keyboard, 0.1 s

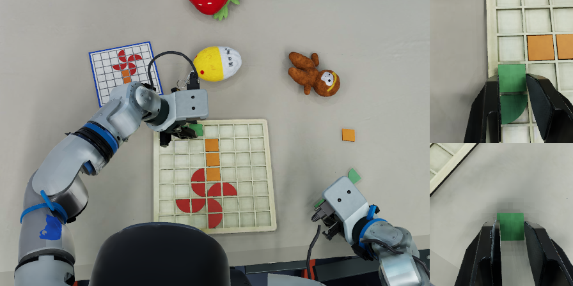R 258 816 192, -31 79 53, 76 -12 63, 24. L 20 830 344, 58 81 7, 7 3 -100, 24. Camera 850, 7 93 35, 100 -7 0

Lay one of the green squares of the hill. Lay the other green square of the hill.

R> x4 L> x4
